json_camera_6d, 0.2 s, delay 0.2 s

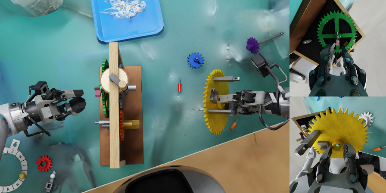R 221 16 823, -81 0 59, 55 36 75, 36. L -175 2 809, 91 -30 27, -9 -81 -58, 17. Camera 946, 0 -18 -98
{"right": {"position": [0.221, 0.016, 0.823], "rotation": [0.214, -0.934, 0.287, 0.551, 0.358, 0.754], "gripper": 0.036}, "left": {"position": [-0.175, 0.002, 0.809], "rotation": [-0.396, -0.505, 0.767, -0.090, -0.810, -0.580], "gripper": 0.017}}

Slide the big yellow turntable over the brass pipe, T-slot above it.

{"right": {"position": [0.162, 0.036, 0.816], "rotation": [0.124, -0.954, 0.273, 0.386, 0.300, 0.873], "gripper": 0.000}, "left": {"position": [-0.175, 0.002, 0.808], "rotation": [-0.396, -0.505, 0.767, -0.090, -0.810, -0.579], "gripper": 0.017}}
